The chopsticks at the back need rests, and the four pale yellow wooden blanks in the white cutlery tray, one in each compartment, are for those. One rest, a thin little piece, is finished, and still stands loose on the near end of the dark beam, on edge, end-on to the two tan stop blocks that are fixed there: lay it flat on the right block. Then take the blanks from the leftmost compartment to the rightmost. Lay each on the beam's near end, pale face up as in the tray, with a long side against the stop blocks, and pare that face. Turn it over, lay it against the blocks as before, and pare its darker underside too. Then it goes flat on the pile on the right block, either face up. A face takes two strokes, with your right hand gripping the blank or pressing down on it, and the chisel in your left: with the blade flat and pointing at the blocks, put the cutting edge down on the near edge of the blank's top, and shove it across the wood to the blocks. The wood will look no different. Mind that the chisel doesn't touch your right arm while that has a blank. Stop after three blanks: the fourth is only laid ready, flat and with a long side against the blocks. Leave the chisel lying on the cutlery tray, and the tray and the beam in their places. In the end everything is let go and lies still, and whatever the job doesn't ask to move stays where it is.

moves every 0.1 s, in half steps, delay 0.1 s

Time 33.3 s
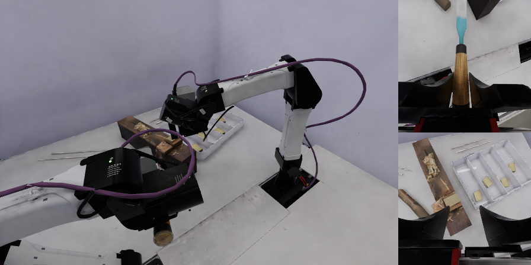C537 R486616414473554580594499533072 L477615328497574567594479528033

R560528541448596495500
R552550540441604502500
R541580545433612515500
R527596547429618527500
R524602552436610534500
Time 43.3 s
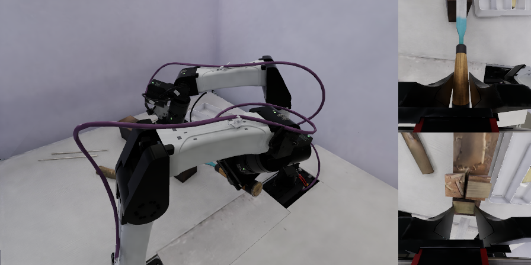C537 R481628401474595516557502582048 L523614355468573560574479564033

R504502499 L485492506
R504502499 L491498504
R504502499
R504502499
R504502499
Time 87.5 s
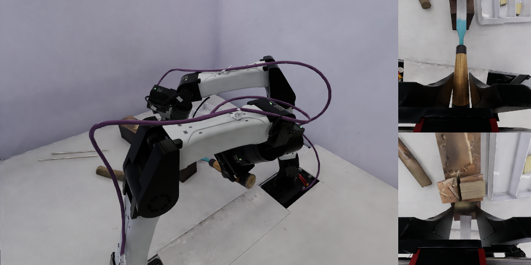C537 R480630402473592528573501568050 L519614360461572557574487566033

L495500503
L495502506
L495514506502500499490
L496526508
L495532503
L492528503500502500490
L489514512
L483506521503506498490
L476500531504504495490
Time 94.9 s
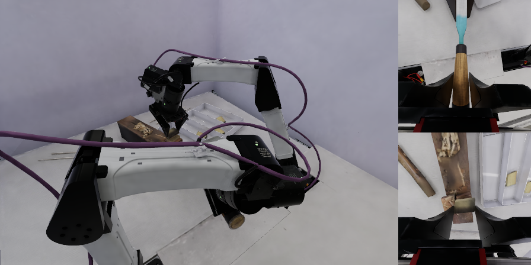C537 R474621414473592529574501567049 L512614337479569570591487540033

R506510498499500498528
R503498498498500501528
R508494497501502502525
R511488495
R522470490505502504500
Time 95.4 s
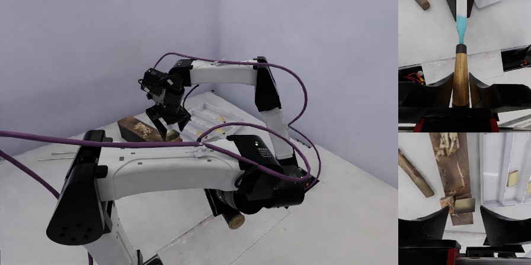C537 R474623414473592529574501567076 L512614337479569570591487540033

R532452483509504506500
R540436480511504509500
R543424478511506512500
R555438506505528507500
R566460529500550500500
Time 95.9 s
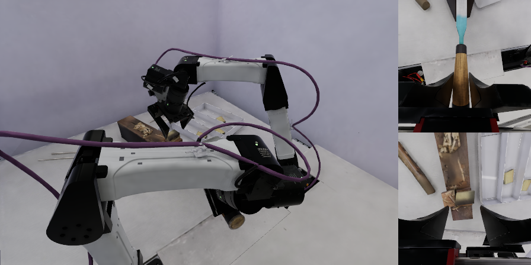C537 R477617411470589533574500567076 L512614337479569570591487540033

R580486574493584493500
R588496607489608491500
R580520644486626500500
R569554656486634505500
R571594648483632504500
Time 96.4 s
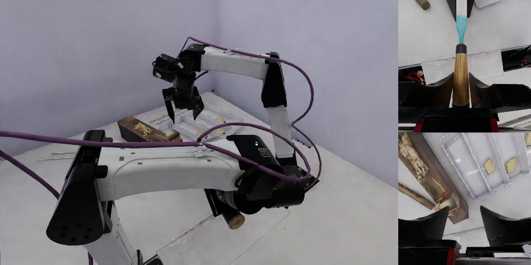C537 R487614427487590541597503523076 L512614337479569570591487540033

R572614640482630505500
R568624620483610504495
R557622607487592506495
R542594564491558501500
R534572528491532497500
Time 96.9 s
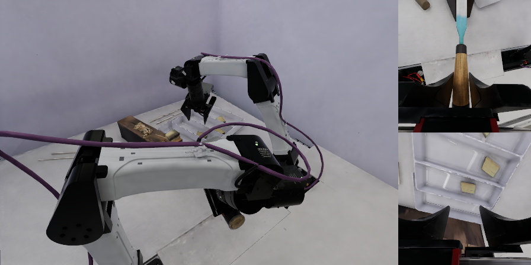C537 R500635453514593534590503456072 L512614337479569570591487540033

R521540502491514497500
R515522494493508497500
R510512493493506497500
R512512492493506497500
R513512491493504497500
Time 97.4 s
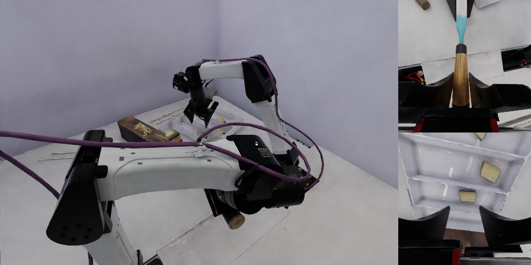C537 R502640456516593532586502449072 L512614337479569570591487540033

R512510492493504497500
R512510492493504497500
R508506494493504497500
R509504496493502497500
R509504496
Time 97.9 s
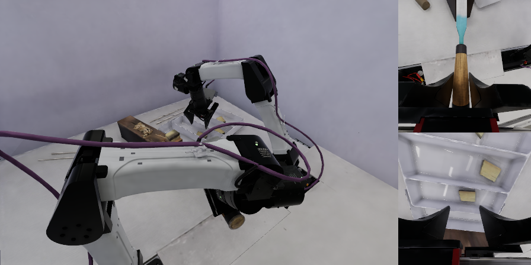C537 R502642456517594530585502448072 L512614337479569570591487540033

R508498497
R504494499
R502494499
R498494501
R497494502
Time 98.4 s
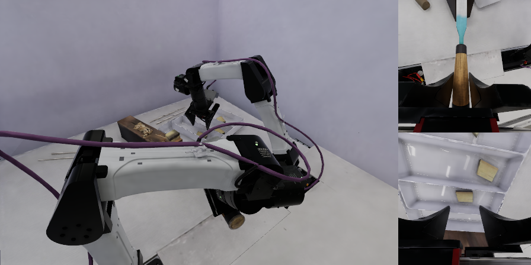C537 R503642455519594528585499447072 L512614337479569570591487540033

R497494502
R495494503
R495494503
R497496502
hold
hold
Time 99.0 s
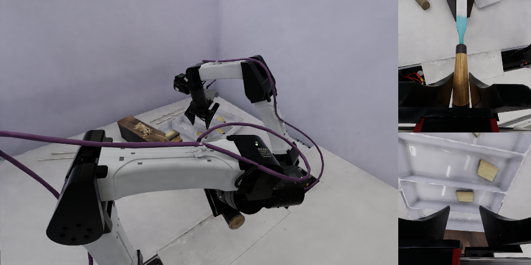C537 R503642455518594528585499447072 L512614337479569570591487540033

hold
R496506505502500503500
R493514507505502504500
R491532508506502505500
R491550508506502505500
R497560507
R497560507505502504500
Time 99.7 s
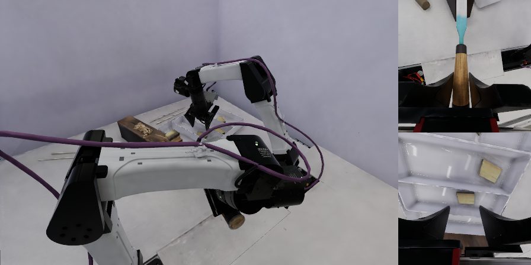C537 R503645455518594528585500447072 L512614337479569570591487540033

R498550504504502502500
R499542503501502502500
R501532502500502500500
R506528498
R508524497
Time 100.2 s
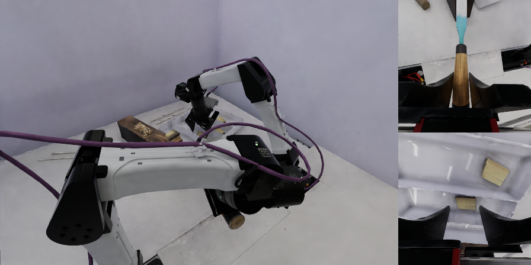C537 R503652455516594529585502447072 L512614337479569570591487540033

R508522497
R504518499
R503516501
R504516499
R504516499
R504516499
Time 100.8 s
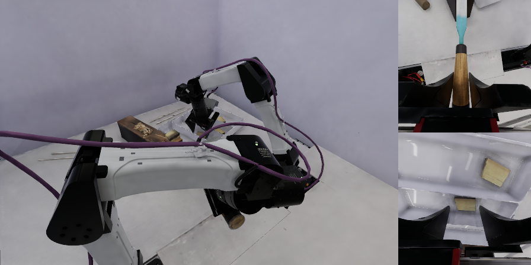C537 R503653455517594529585501447072 L512614337479569570591487540033

R503512501
R501508502
R500504500
hold
hold
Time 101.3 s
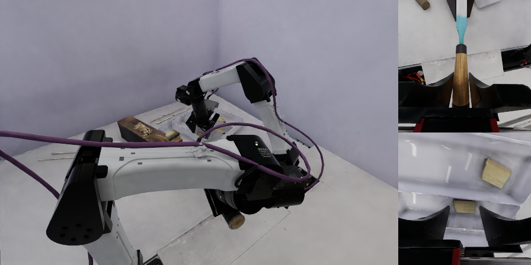C537 R504655455517594529584501446072 L512614337479569570591487540033

hold
R500500500499500498464
R500500500499500498464
R500500500499500498474
R500496500500500500488
R500496500500500500488
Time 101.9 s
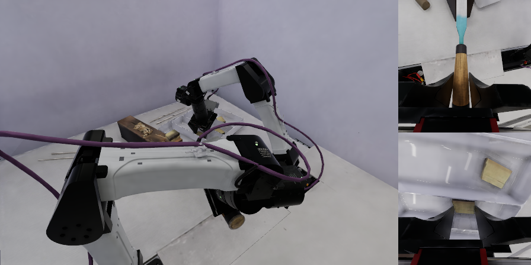C537 R504655455518594528584500446049 L512614337479569570591487540033

R500496500499500498488
R498496501502500499490
R498496501
R503486498501500497490
R508478494499500496490
R516444484495498493490
R521414478493498490490
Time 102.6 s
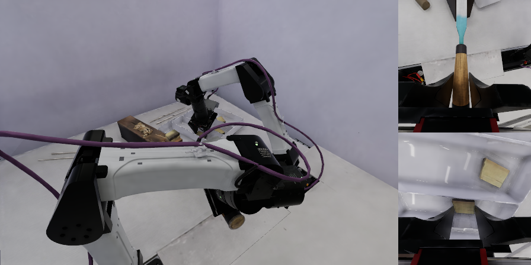C537 R504654455519594527584499446049 L512614337479569570591487540033

R513384459494478495490
R505364441497458499490
R497360390497422502490
R482350350497390507490
R463374319498368511490
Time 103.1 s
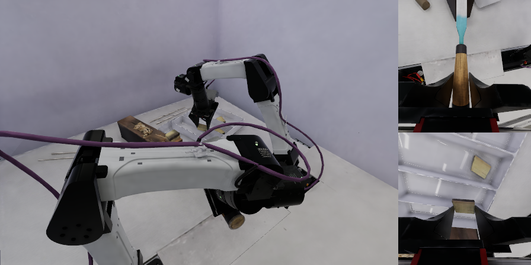C537 R505637448517594528592495461049 L512614337479569570591487540033

R459412307500360510490
R458460313498358504490
R447486325497356502490
R431494354497364502490
R421492372495372503490
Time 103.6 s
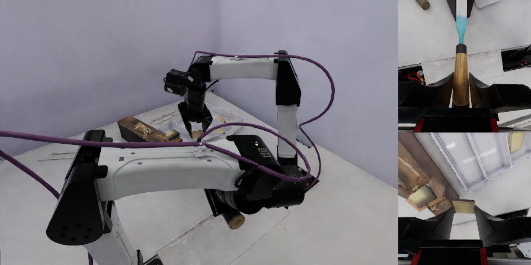C537 R498623415492595529595498532049 L512614337479569570591487540033

R423490417496406505490
R422490450497434507490
R438500477500464510490
R453504489499480513490
R468504488499488513490 L500502500
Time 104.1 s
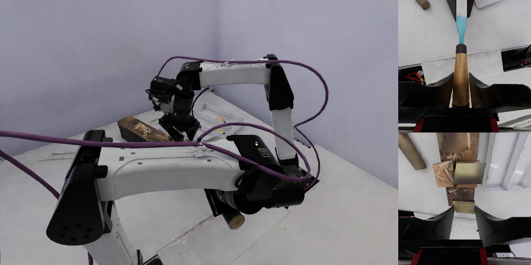C537 R487624400482597518566499575049 L512614337479569570591487540033

R473506489499490513490 L502502499
R475510493500490510490 L515504521496488498490
R477514494500488507490 L528506544492474498490
R473514499499488506490 L546508580491460497490
R470518502499490506490 L554508611492450496490
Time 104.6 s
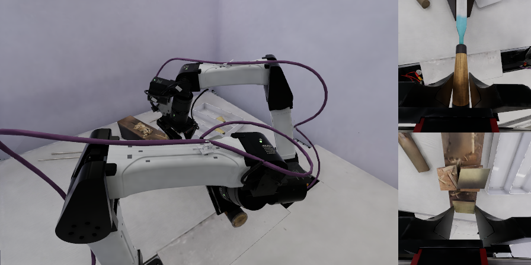C537 R485625401479596518564500576049 L514614340476570567588487545033

R471518503499492506490 L537508599495458496490
R471510503498492508490 L518506575498470497490
R473500504500492510490 L499502537497484499490
R476496504500494510490 L494496516497490499490
R478496503500494510490 L496496508497494499490
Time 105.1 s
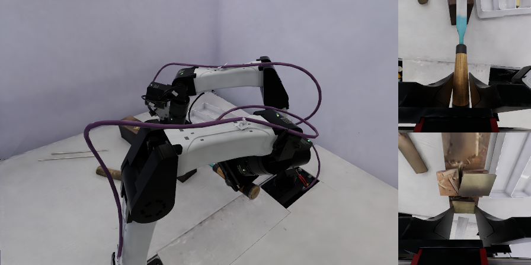C537 R483629401481597517563499577049 L521616355464572560577486563033

R478494500500494510490 L497500507
R478494500500494510490 L495502506
R478494500500494510490 L496500508
R481494501500494510490 L497500507
R486494500500496507490 L498500504
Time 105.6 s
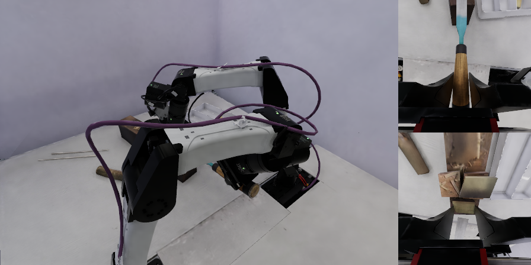C537 R482629401479596517562500578049 L521616355463572559576487564033

R493496500
R497496499
hold
R503496501
R504498499
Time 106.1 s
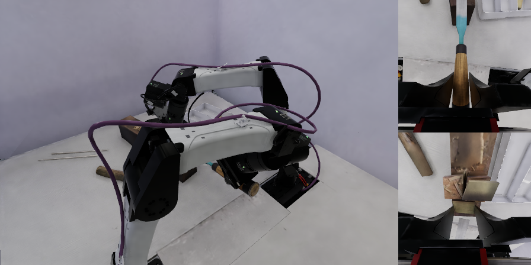C537 R480629401476596516561502579048 L521616356463572558575487565033

R503498501
R503498501
R503498501
R503498501
R503498501
R503498501
R497500502 L498500504
R492502506501498502490 L497498507
R488504511 L493498515
R485508513 L488498521
R486510507 L488498521500498500490
R485512503499500503490 L493498517
R486518500 L500500510
R486524497 L505500507502504499490
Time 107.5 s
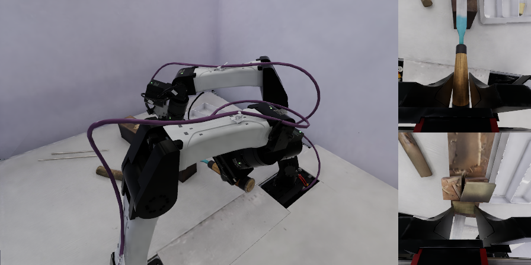C537 R480629402476596516561502579048 L519616359460572556573487567033

R491524497 L506506505
R494526499500500500490 L507512507
R494516499 L505516504
R493506500 L501516502
R493506500 L501510502
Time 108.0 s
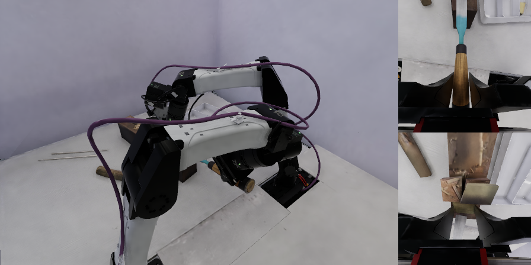C537 R480630402476596516561502580048 L519618359460572556573487568033

R493506500 L502504503
R493506500 L503498505
R493506500 L502496503
R493506500 L501496502
R493506500 L501496502
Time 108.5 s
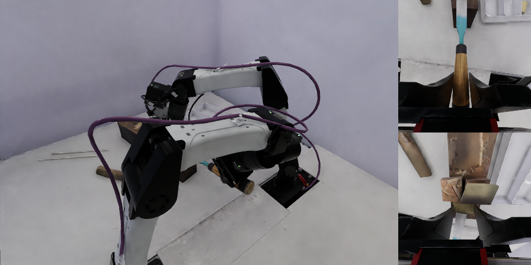C537 R480630402476596516561502580048 L519619359460572556573487568033

R493506500 L501496502
R493504500 L501494502
R493504500 L501492502
R494502502 L498492501
R494502502 L498494501
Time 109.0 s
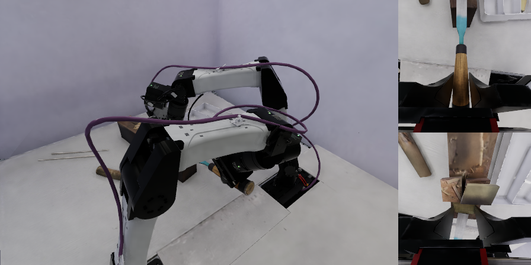C537 R480631402477596516561502580048 L519619359461573557574487566033

R494502502
R494502502
R495502503
R495502503
R495502503
R494502502
R494502502
R495502503 L504500502
R496502505 L507500503
R496502505 L509510503
R498502504 L512520506502500499490
R497502502 L509526503
R497502502 L506534501499500503490
R497502502 L496528508498502504490
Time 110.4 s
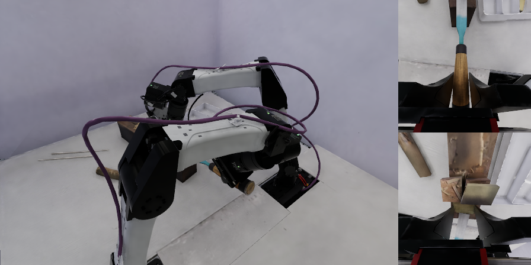C537 R480631402477596516561502580048 L519620359462573558574486566033

R497502502 L493520517499504503490
R497502502 L483516529
R497502502 L477512538501502497490
R497502502 L476504536503500493490
R497502502 L478498532502500492490
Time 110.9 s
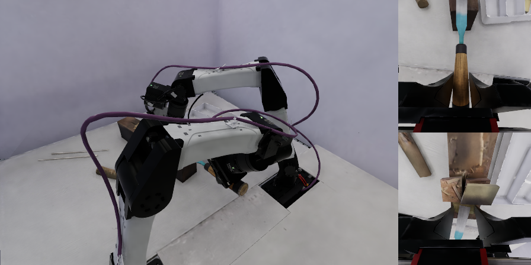C537 R480631402477596516561502580048 L515623363460572557574489566033

R497502502 L485492520505500497505
R497502502 L482490520507498503500
R497502502 L483486521511496509500
R497502502 L483480524514496513500
R497502502 L485480525515496511500
R497502502 L489480527516496509500
R497502502 L494480516514494510490
R497502502 L499480506511492509490
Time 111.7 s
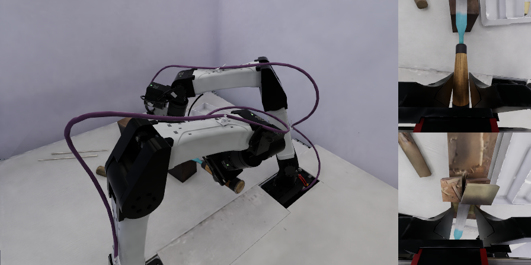C537 R480631402477596516561502580048 L514623364463573557574487566033

R497502502 L509476492507494510490
R497502502 L516478474500496510490
R497502502 L525478466496500508490
R497502502 L535480463494502502490
R497502502 L531488474
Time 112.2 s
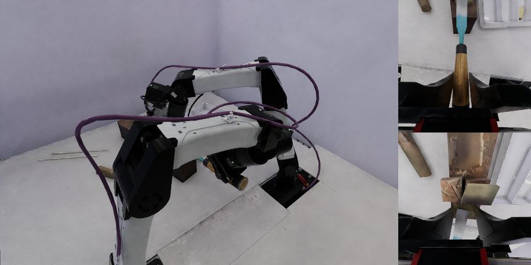C537 R480631402477596516561502580048 L515618362460571558573487567033

R497502502 L526496485496500498490
R497502502 L516506489
R497502502 L515510490
R497502502 L515512490
R497502502 L515512490
R497502502 L515512490
R497502502 L515512490
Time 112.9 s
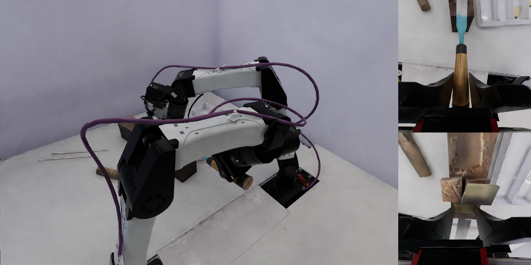C537 R480631402477596516561502580048 L518615361461571559574486566033

R497502502 L513510491
R497502502 L512508492
R497502502 L505502494
R497502502 L501500497
R497502502
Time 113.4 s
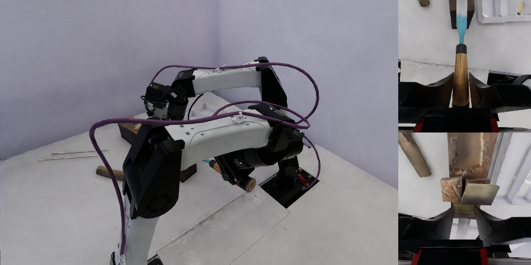C537 R480631402477596516561502580048 L520617360461572557574487566033

R497502502
R497502502
R497502502 L502506503
R497502502 L505514507502500499490
R497502502 L505528507
R497502502 L503544508
R497502502 L496546505499502503490
R497502502 L492538503498502504490
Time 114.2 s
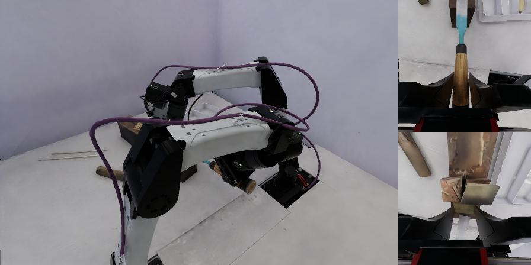C537 R480631402477596516560502580048 L520619359461572557573487567033

R497502502 L489522515500504500490
R497502502 L481516525
R497502502 L473514535
R497502502 L464504547504502495490
R497502502 L463494542505500494490
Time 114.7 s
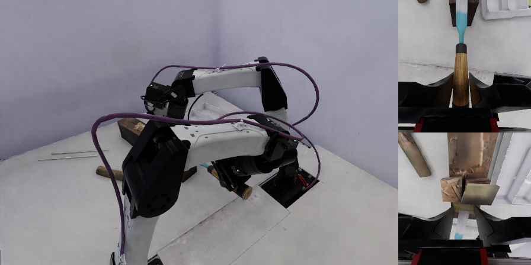C537 R480631402477596516560502580048 L518624360460573556575490566033

R497502502 L467490530507500493490
R497502502 L476482521509500499505
R497502502 L476476519513500505500
R497502502 L479472522516500509500
R497502502 L483466524518500509500
